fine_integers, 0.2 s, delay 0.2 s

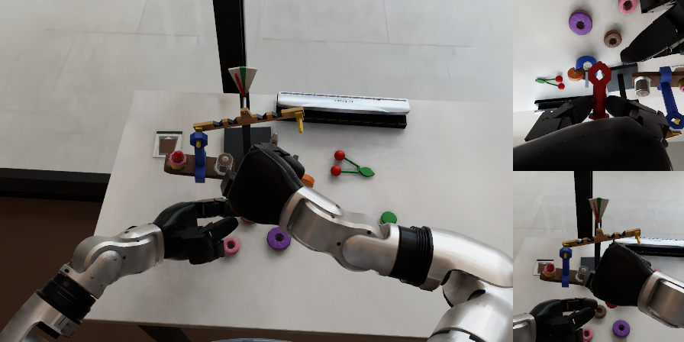R 302 -12 156, 57 -11 -81, 22 98 3, 14, tips -12 68 123, -12 91 122, -48 37 56. L 271 35 111, 12 -92 37, 75 -16 -64, 33, tips 23 65 122, 26 106 128, 51 42 48. Camera 0 -6 709, 50 1 -86, 1 -100 -1
30206,-1160,15619,2888,25029,-575,1403,-1205,6840,12326,-1225,9098,12167,-4799,3660,5609,27116,3495,11054,4794,13500,-18914,3291,2324,6491,12210,2649,10611,12777,5087,4239,4765

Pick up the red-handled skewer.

30252,-1147,15729,2904,25012,-546,0,-1205,6840,12325,-1226,9100,12168,-4799,3660,5605,27239,2045,11496,4818,13506,-18933,2984,2338,6447,12218,2663,10667,12788,5084,4240,4752
